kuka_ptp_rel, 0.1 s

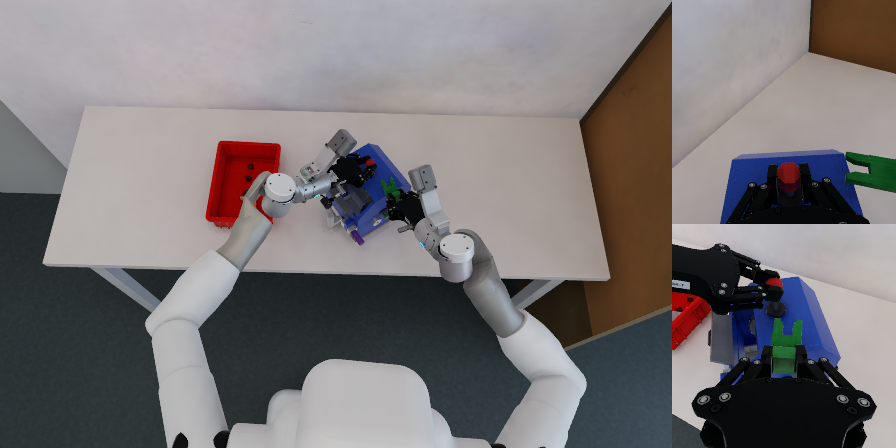R joints 41 34 -38 -111 75 55 -37, 547 -77 258, 76 38 -53, 44 -90 -1, 18. L joints -58 25 54 -70 -48 26 -21, 636 -17 241, 55 -74 -38, -80 -60 0, 20. Camera 30 42 1267, 40 1 -92, 5 -100 1

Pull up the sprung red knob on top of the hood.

R: PTP_REL {A1 0.74, A2 -0.92, A3 -1.98, A4 2.52, A5 -2.37, A6 -1.88, A7 1.95}
R: GRIP(0.0)
L: PTP_REL {A1 -0.15, A2 0.10, A3 -0.14, A4 -0.20, A5 -0.10, A6 0.30, A7 -0.01}
L: GRIP(0.0)
